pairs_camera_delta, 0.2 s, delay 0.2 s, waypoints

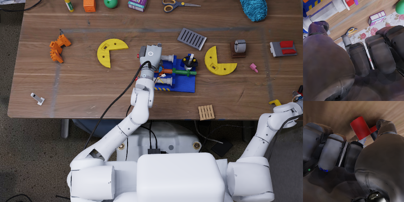R 706 -34 1335, 6 -10 99, -99 -9 5, 30, tips -58 -148 230, -55 -185 229, -25 -142 130, -7 -151 124, 12 -154 121. L 34 -206 1267, 6 -14 99, -19 -97 -13, 35, tips -55 143 227, -55 188 228, -20 146 129, -1 148 123, 18 153 118. Camera 1279, 0 -29 -96

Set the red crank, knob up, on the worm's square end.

R: position x=+0 y=+0 z=+2 rotation rx=+0.0 ry=-0.1 rz=+0.0 grip=-9 thumb thumb_x=+2 thumb_y=-4 thumb_z=-1 index index_x=+1 index_y=+4 index_z=-1 | L: position x=+0 y=+0 z=+0 rotation rx=+0.0 ry=-0.1 rz=+0.1 grip=+1 thumb thumb_x=+0 thumb_y=+1 thumb_z=+0
